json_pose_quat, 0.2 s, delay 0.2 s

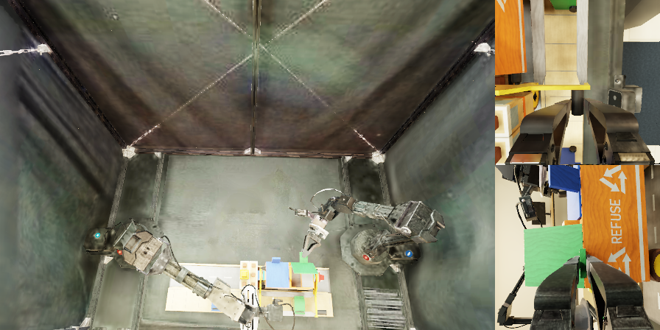R -51 -189 165, -80 56 -21, 25 0 -97, 6. L -236 -17 94, 0 -26 -97, -100 0 0, 15. Camera -224 7 1240, 44 1 -90, 3 -100 0
{"right": {"position": [-0.051, -0.189, 0.165], "rotation": [0.576, -0.662, -0.410, 0.250], "gripper": 0.006}, "left": {"position": [-0.236, -0.017, 0.094], "rotation": [0.094, 0.702, -0.699, 0.093], "gripper": 0.015}}

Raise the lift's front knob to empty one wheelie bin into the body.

{"right": {"position": [-0.054, -0.192, 0.156], "rotation": [0.637, -0.608, -0.311, 0.358], "gripper": 0.000}, "left": {"position": [-0.236, -0.017, 0.091], "rotation": [0.088, 0.703, -0.700, 0.093], "gripper": 0.000}}
